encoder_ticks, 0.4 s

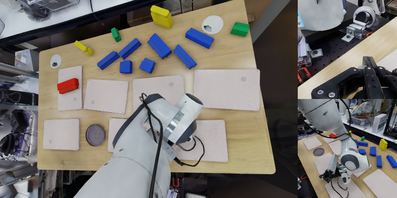R joints -16 30 -3 -128 14 94 8, 257 -37 39, -75 50 -43, 58 81 -9, 2. Camera 459 -199 700, 9 28 -95, 7 -96 -28
1862,2394,2011,595,2206,3121,2135,2

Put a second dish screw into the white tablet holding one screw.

1861,2414,2012,604,2207,3134,2120,0
